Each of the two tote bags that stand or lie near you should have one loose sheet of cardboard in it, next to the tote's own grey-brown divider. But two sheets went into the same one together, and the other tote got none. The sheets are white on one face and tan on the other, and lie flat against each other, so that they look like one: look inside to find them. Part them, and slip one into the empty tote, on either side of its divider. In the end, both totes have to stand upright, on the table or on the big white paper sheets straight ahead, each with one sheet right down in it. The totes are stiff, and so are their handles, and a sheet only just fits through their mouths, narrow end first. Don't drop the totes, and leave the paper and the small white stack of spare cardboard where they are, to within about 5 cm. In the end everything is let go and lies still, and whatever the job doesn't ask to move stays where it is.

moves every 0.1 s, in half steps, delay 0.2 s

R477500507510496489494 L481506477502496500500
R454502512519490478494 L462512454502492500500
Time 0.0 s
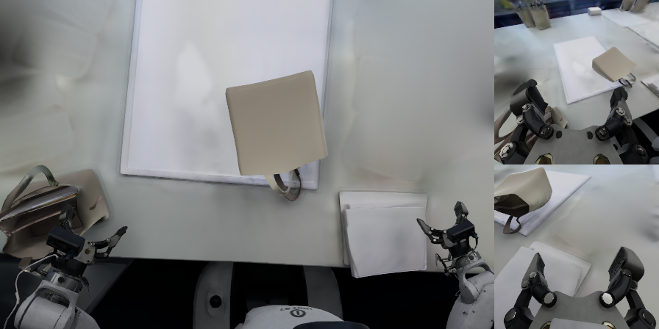C586 R656859243463530588592499538121e641832118 L435786242537528589592502461120e437829144

R456498510516492486500e499496492 L467510463502492500500e506492444
R458498512516492486493e516482488 L467508463502492500493e503486434
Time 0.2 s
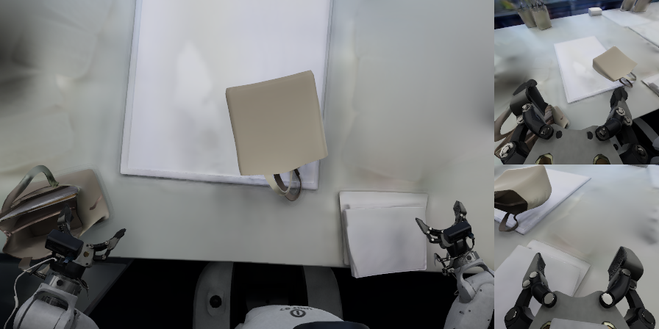C586 R652859244463527589590489541116e639833118 L432787238535527590593503463120e438829141

R444508510517488478493 L460518452500492502493
R454506508512492486500 L467512463500494500495
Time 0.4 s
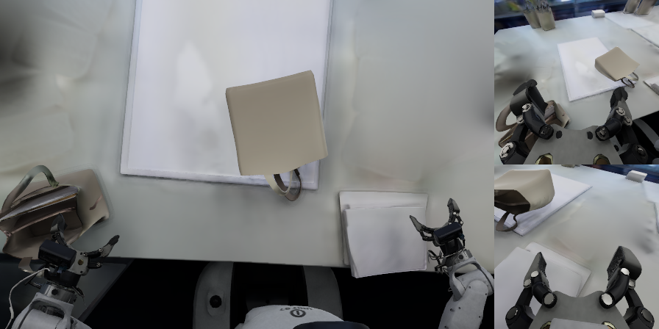C586 R649858246463524590589482542113e639833117 L429787235533526591594503465118e439829136

R456500510514492486493e512490498 L465512463502492498495e512488445
R447500517521490479493e516490500 L460512452504490501500e518484432
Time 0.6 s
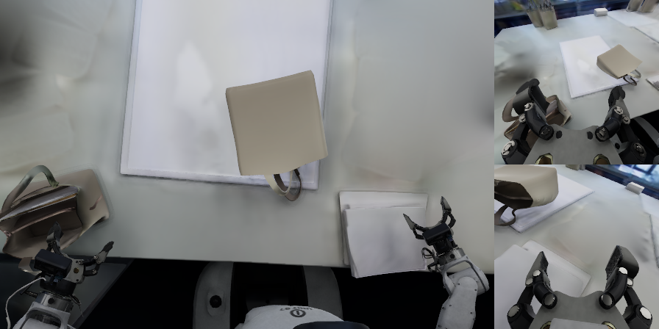C586 R643859246461522589586475544109e639832117 L425789231530526592595504468114e440828131

R451508507512490486495 L465518461498492500500
R450504509512490486492 L467514461500492498500
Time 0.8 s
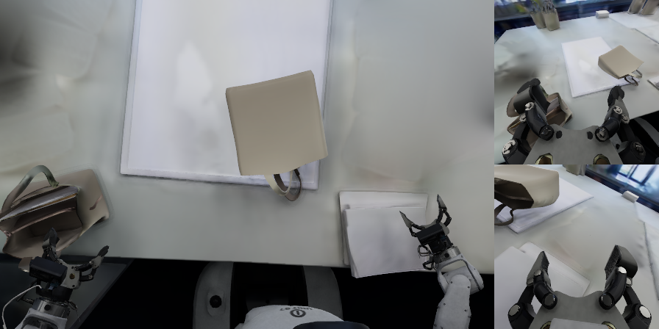C586 R639859248460518590582464544104e640832117 L422789226528524593595505470110e442827126

R443500518519490478493 L458514452502492500500e521486448
R452500513514492486495 L465512463502492500500e516478446
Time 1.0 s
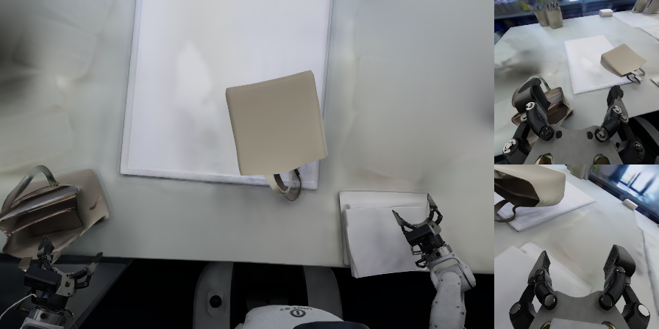C586 R635860249459517590579458544100e640832117 L419790223526524593596505472110e444827122

R450500513514492486491 L467516461500492498491
R439500520519490478492 L460520452502490498491
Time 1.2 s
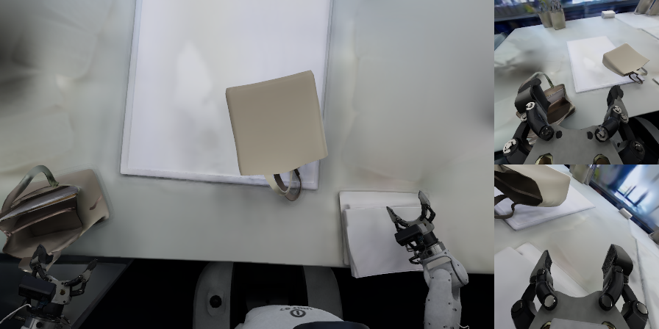C586 R629860250457514589575451544096e640833118 L415791219523523595597505475110e445825118

R445500515514490486495 L465514463502490498494
R447500517514490486490 L467526461496492499493e517410409
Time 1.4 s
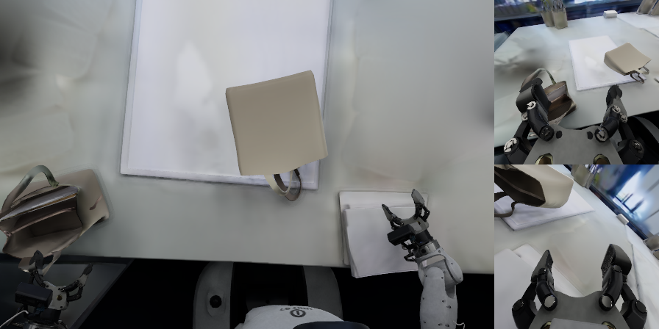C586 R624860252455512589569442543089e640834119 L412792215521519596597505478102e447821111

R438502522519490480490 L464524455500492500494e520426430
R443502518514490484494 L464530457496490497500
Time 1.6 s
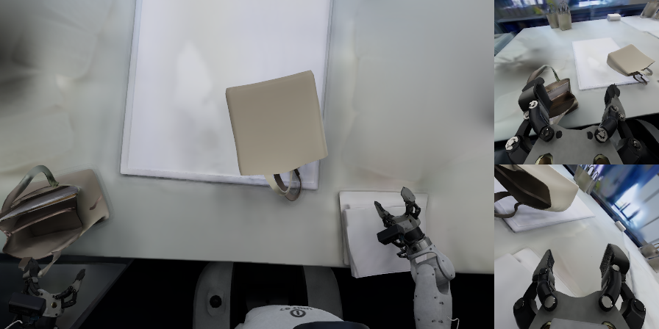C586 R620860254453510588565436542085e640835121 L409792212519518596598506480099e449814102

R443502518514492486488 L467524461498490498492
R436502523517492480489 L465522461502490498493
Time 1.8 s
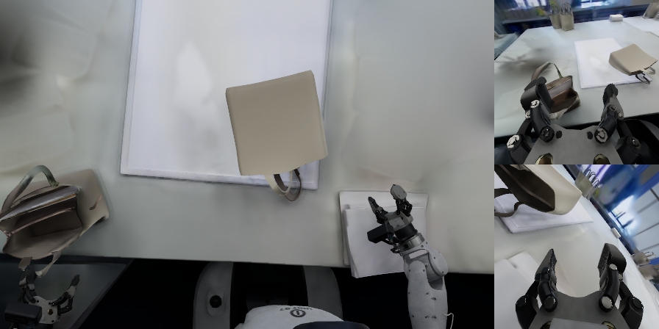C586 R613860256451508587559430540080e640836123 L405796207516520597598504483096e451809098

R437504519514490484493 L465522463502490498500
R440502522514490484487 L465524465505490497490
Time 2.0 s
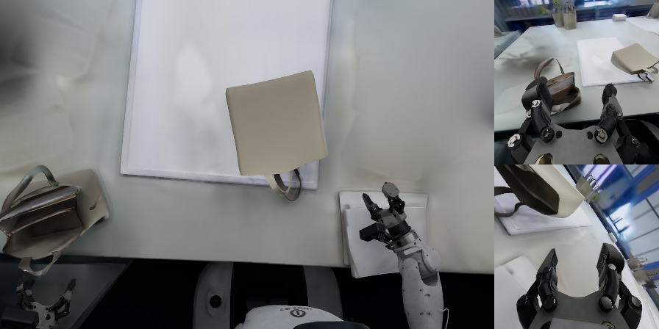C586 R607861258449507586553423537070e640837126 L402798204513519597599504486089e453809096

R436504525517490480487 L463530464505490497490
R442502522514492484492 L468532469503490494494e503402450
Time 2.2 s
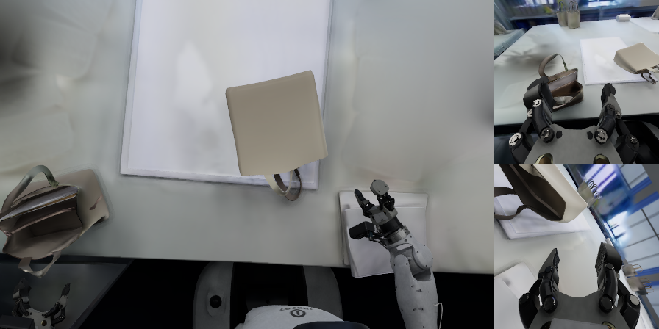C586 R601861260447505584547419535065e639839129 L399800200510517598599504489086e455808095

R443504520515492482486 L470550470499494494489e493402461
R436506521519490476487 L462564470497492494489
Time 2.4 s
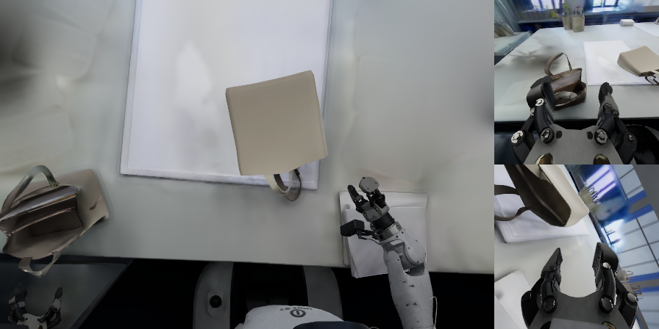C586 R595861262444504583540414531057e639841132 L395801197506513599600503493080e455802092

R453502516514492484492 L473546480499494496493
R464502513514492484487 L474542486501496496489e484478502
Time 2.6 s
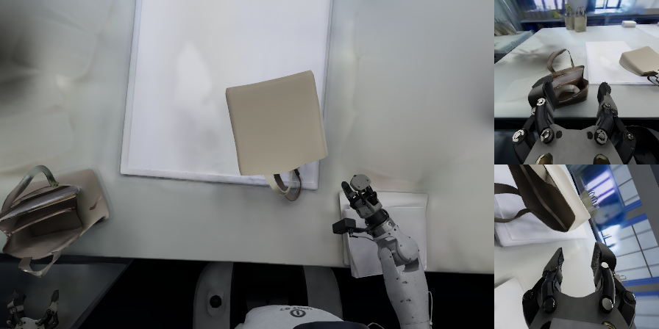C586 R589862264442504581531409526046e638842135 L392807194504514599600501496070e455796089

R460504513519490476488 L467552487501498496490e473474506
R469504508512492484492 L471548488496496497494
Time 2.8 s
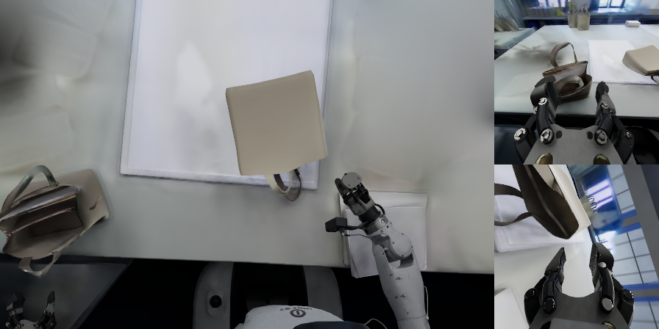C586 R586862265440503580526406522041e638843138 L389810193503513599600501497066e454795090

R475502507512492484500 L471544490
R475504507519490476500 L463550491e463486517
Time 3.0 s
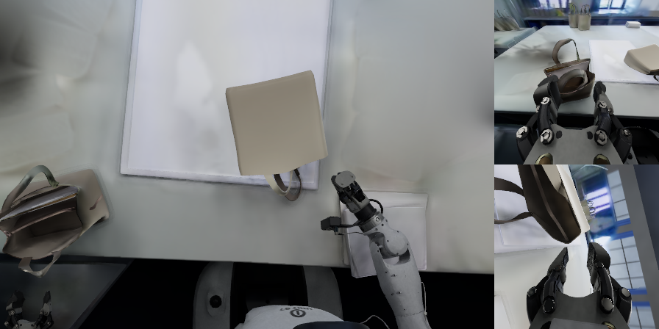C586 R582862266438503578518403518033e638843140 L386815192501514599600500499060e452793090

R479502503514494484500 L469542492498498498500e466476513
R486502502512494488500 L471542492494498497500
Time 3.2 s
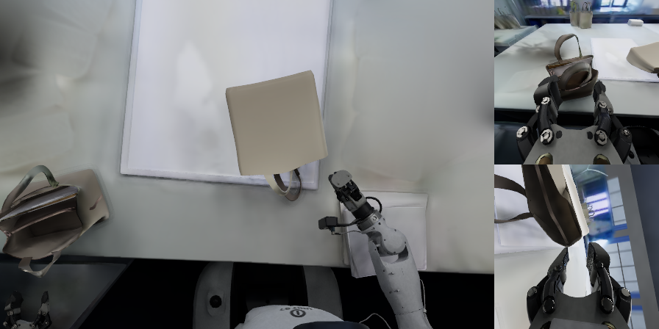C586 R579862267436503577510401512033e638843142 L383819191501513599600501499060e449792091

R486502502514492484500 L471540492
R488504502514492484500 L469538494
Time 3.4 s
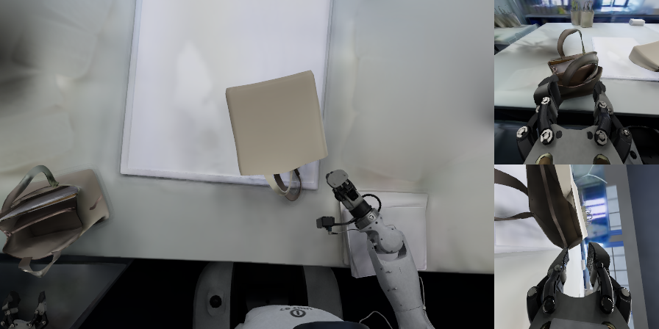C586 R578862267435502576505400508033e639843143 L380823190501515599600500499060e446791093

R492502501510496489500 L480524497e474482514
R490502503507496491500 L486520502496500499500e474476514
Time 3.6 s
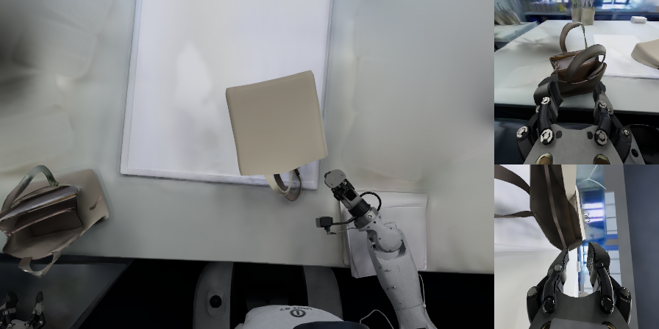C586 R577863267433502574499400502033e639843145 L377827190500515599600500500060e443791095

R489502505507496491500 L485524504
R491502507507496493500e516492518 L485520504
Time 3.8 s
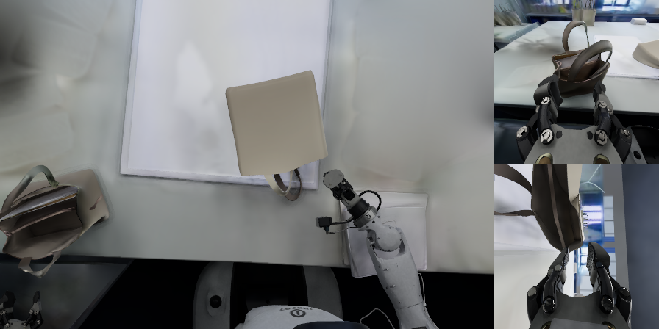C586 R576863267432503573496400500033e639843146 L375828190501515599600499500060e441790096

R491502505505498495500e520490519 L487516504
R494502503505498495500 L491512505e478478513
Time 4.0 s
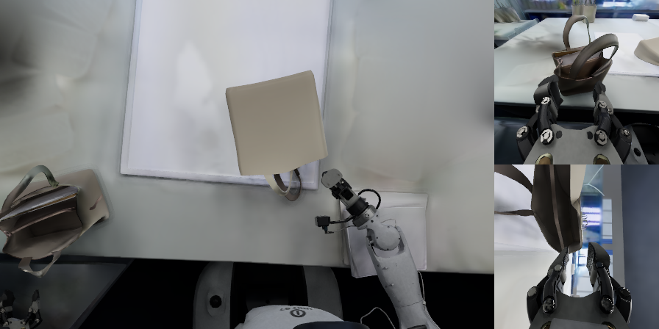C586 R575863268431502573494400497033e640843147 L374830190500516599600500500060e439790097

R494500501505498495500 L493510505500500502500e478472513
R495502503503498494500 L496516501
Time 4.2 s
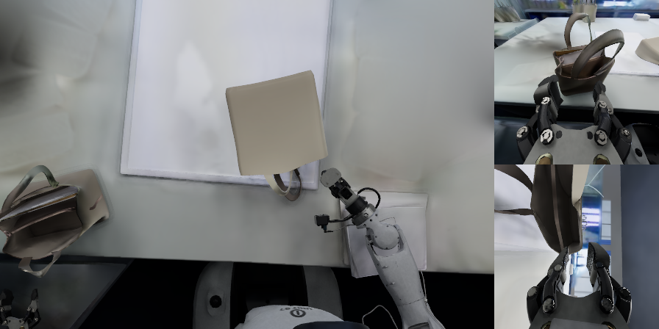C586 R574863268431502572492400496033e641842148 L373830191500515599600500500060e438789099

R495502503503498496500 L494514499
R495502503505498497500e516492514 L492512501
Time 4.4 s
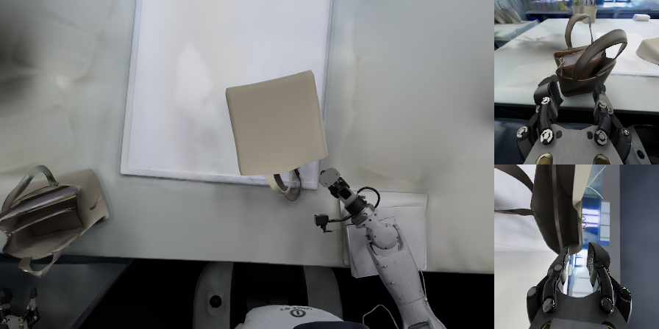C586 R573863268430503572490401494033e642842149 L372832191500516599600500500060e436787100

R496502501e520488515 L494508503e486488510
L498504502e489484509
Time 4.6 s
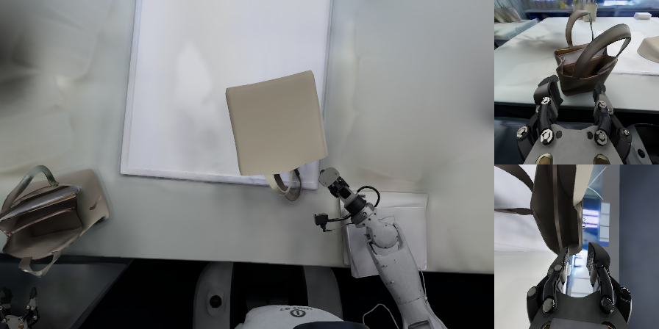C586 R573863269430502572489401493033e643842150 L371833191500516599600501500060e435787100

L500506500
L500504498
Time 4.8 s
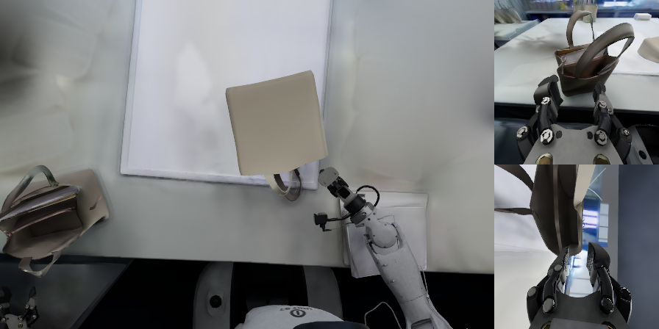C586 R573863269430502571489401492033e644841151 L371833192500516599600501499060e434786101

hold
hold
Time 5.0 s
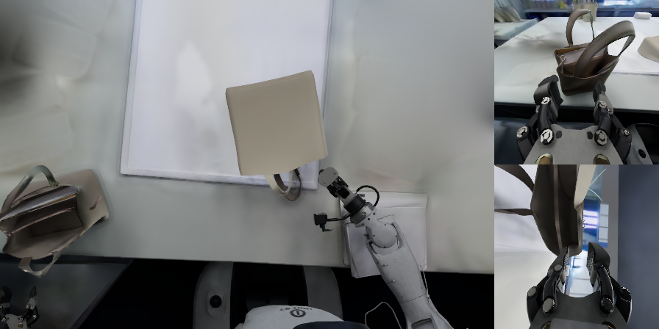C586 R573863269430503571489401492033e644841151 L371833192500516599600500500060e434786101

R486496514 L506508517504502515500
R472492530499498504500 L512516532508504529500
R465492535 L516516543512504532500
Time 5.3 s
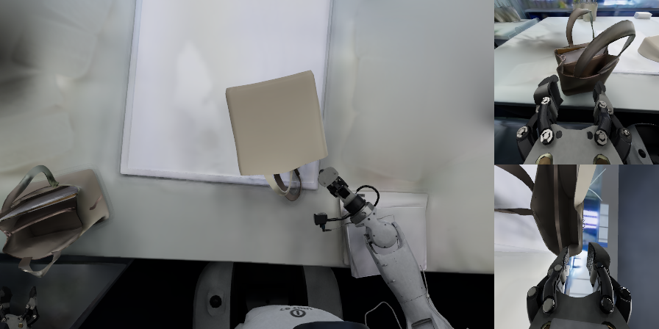C586 R572863270430503571488401492033e643842153 L371834192500516599600505499060e434787101

R467498534 L514514542512502528500
R479500519e498500528 L510508528508502515500e495510509
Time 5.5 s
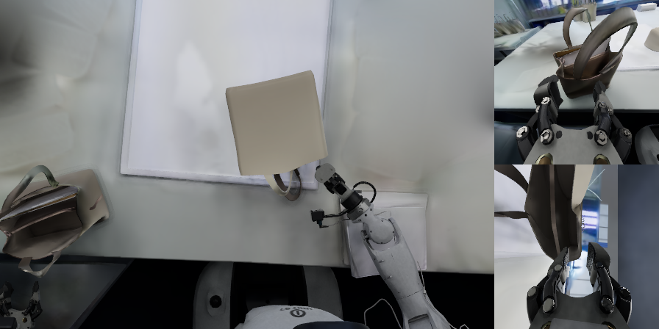C586 R569862273429501571490401492033e641843156 L372836197499513599598518498060e434791102

R484498514e505496523 L507504525e488498510
R486502514 L502506527
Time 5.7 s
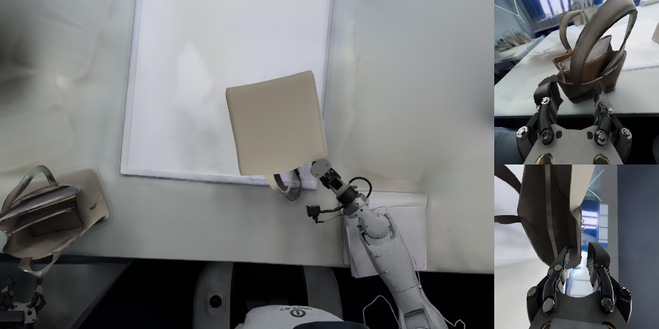C586 R566862276429501571491401492033e640843158 L374837200499509600597524499060e434792103

R486500514 L502504529
R488500510 L503502523
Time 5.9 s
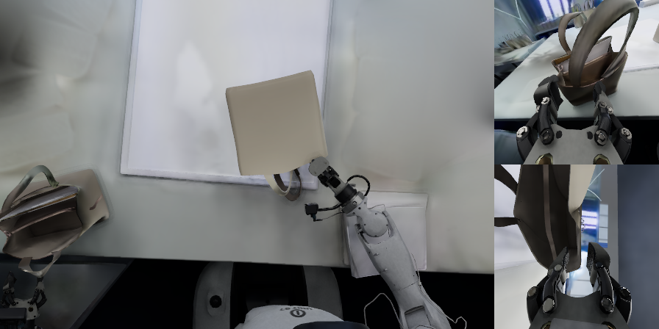C586 R565862277429501571491401492033e640843160 L373837202499509600597524498060e433792104

R491500509 L503500521
R491502507e506496515 L502502516
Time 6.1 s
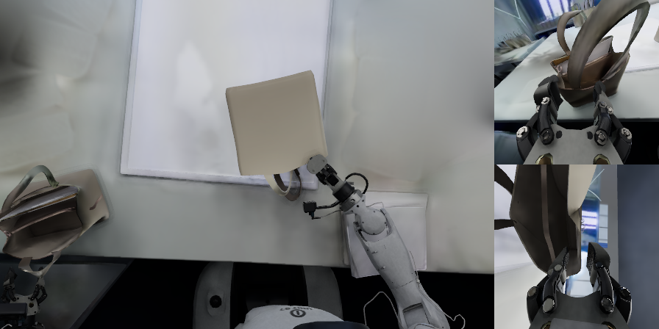C586 R564862278429501571491401492033e639843162 L374837204499509600597524498060e432793105

R493502507e508494515 L502500516
R493502505 L500500512
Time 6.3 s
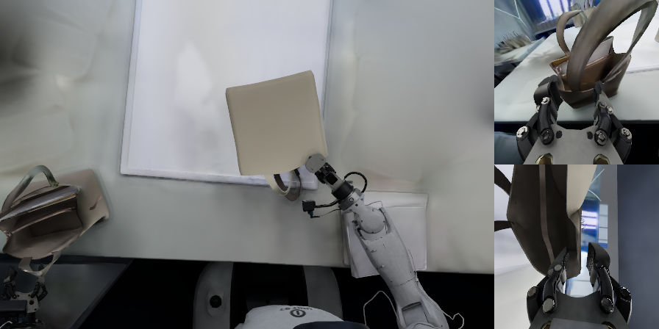C586 R563862279429501571491401492033e639843163 L374838206499509600597524498060e432793106

R493500505 L500500512
R493500505 L500500512
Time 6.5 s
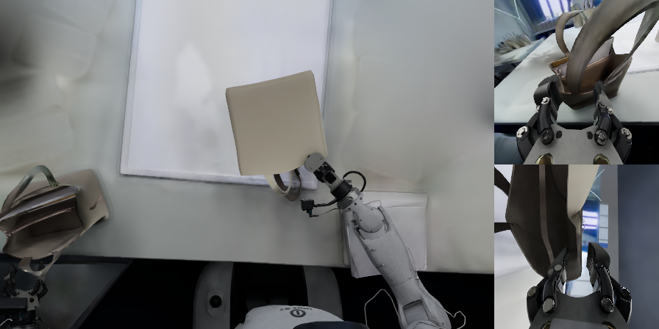C586 R563863280429502571490401492033e639843164 L374838207500509600597524498060e431793106

R493500505 L500502512
R496500501 L501500508
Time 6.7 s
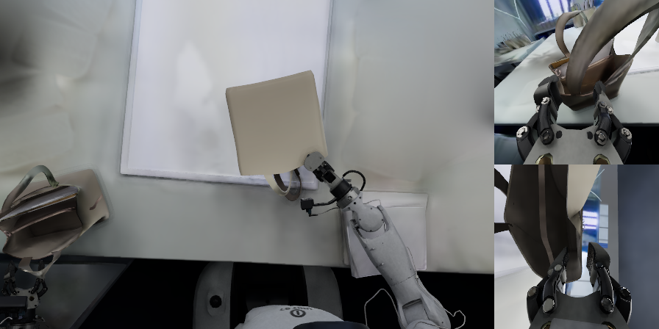C586 R562862280429501571491401492033e639843164 L374838208500509600597524498060e431794107

Re507496505
R498502500498500500467e507496505 L500500502500500500460
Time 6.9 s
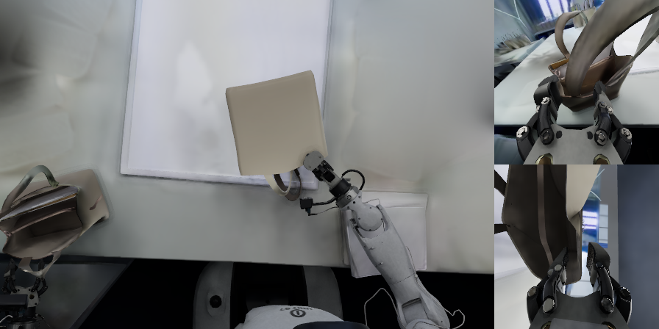C586 R562862280429501571491401492033e639843165 L374838209500509600597524498060e431794107

R498498500500500500467 L500500502500500500460
R498498500500500500480 L500500500500500500460
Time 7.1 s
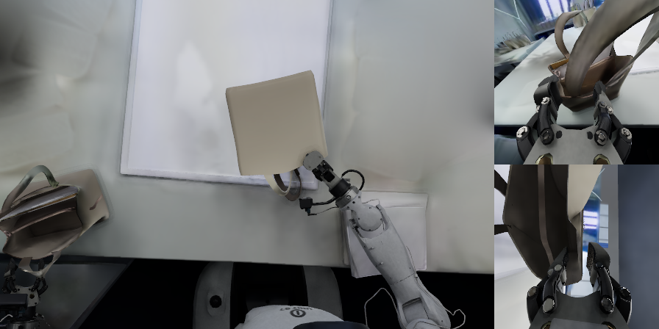C586 R562863280429502571490401493020e639843165 L374838209500509600597524498047e431794107

R500506498 L502502500500500500471
R502506498 L502500500500500500471
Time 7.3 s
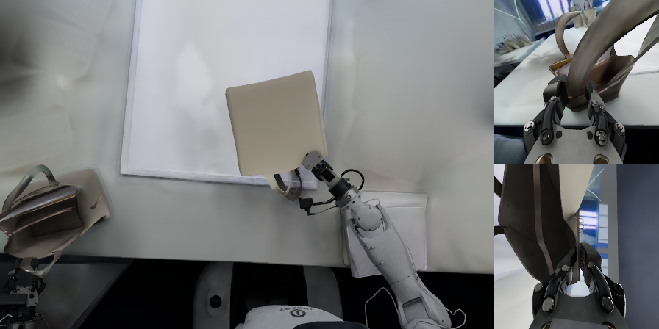C586 R561861280429501571491401492004e639842165 L374838209500509600597524498031e431794107

R502506498 L502500500500500500471
R502506498
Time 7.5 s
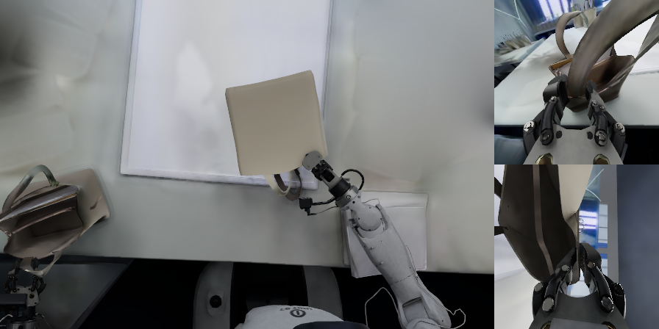C586 R561861280429501571491401492004e639842165 L374838209500509600597524498031e431794107

R502506500
R502506500
R502506500
R502506500
R502504500
R502504500
R502506500
R502490500485508504497 L510500497500510500490
R502476502471514508497 L521500495500518500490
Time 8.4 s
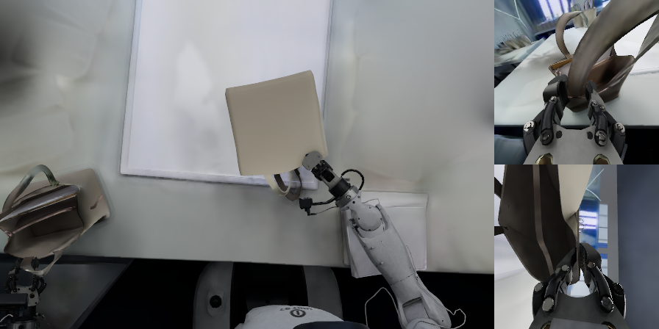C586 R561862280429501571491401492004e639842165 L374838209499509600597524498031e431794107

R495456503466516511498 L521500493500518500490
R491446505468516514498 L521502493500516500490
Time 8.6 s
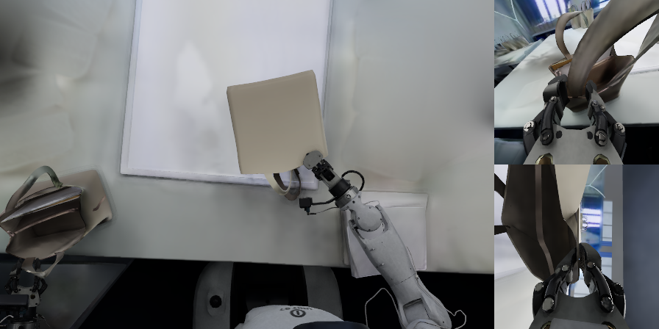C586 R562861281433508574493400504003e640842164 L376838209506509599597524492031e430793108

R489442507468516514498 L521502493500516500490
R487440508468514514498 L523500491498514500490e484478512
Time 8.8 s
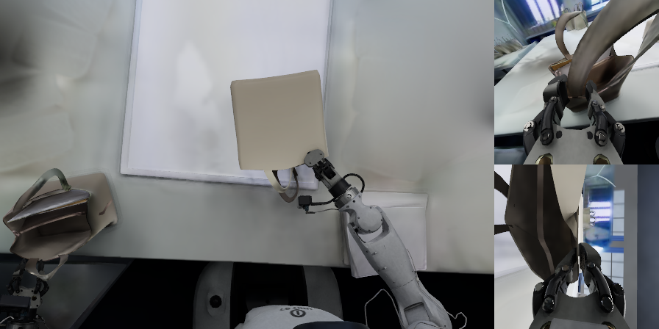C586 R562856282438515577497401517004e639843163 L378838208512508599596524487031e429793109

R484434512468514512497 L523500491498512500490e487474508
R484428516468516512497 L525502491498514500490
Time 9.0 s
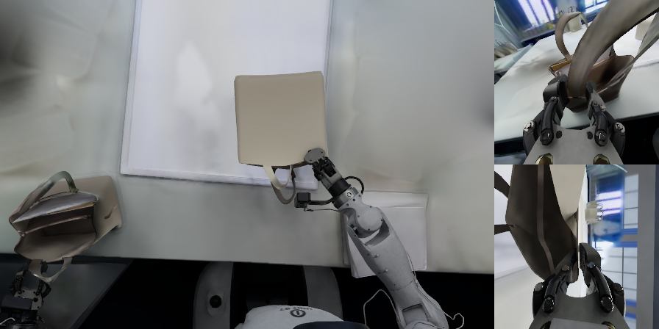C586 R562852283442523578502405530004e636844164 L381838207517509598595524482031e428791110

R481424518470516514497 L525502493500514500490
R481422520472516514497 L523500493500512500490
